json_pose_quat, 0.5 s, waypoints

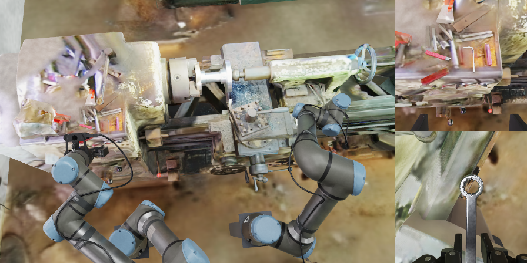R 507 -692 -267, -4 8 -100, -88 -48 0, 24. L 366 365 177, 47 0 -88, -1 -100 -1, 88. Camera 24 -16 1410, 29 -3 -96, -10 -100 0
{"right": {"position": [0.507, -0.692, -0.267], "rotation": [0.022, -0.859, 0.510, 0.037], "gripper": 0.024}, "left": {"position": [0.366, 0.365, 0.177], "rotation": [0.003, -0.971, 0.006, -0.241], "gripper": 0.088}}

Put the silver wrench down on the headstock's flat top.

{"right": {"position": [0.507, -0.691, -0.268], "gripper": 0.000}}
